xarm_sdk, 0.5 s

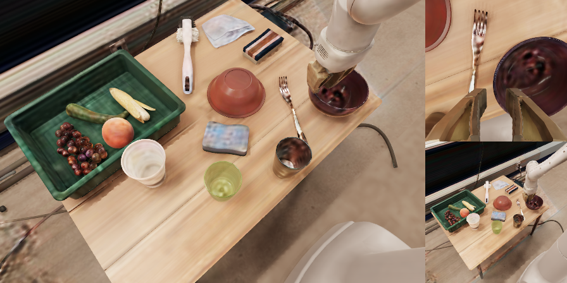R 415 -189 109, -2 -5 -100, -40 -92 6, 43. Camera 297 271 618, 33 -31 -89, -69 -72 -1
arm.set_servo_cartesian([415.5, -189.2, 108.9, 176.7, 0.1, -23.6])
arm.set_gripper_position(225)

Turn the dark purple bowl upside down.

arm.set_servo_cartesian([414.8, -192.0, 82.4, 176.6, 0.1, -23.6])
arm.set_gripper_position(220)
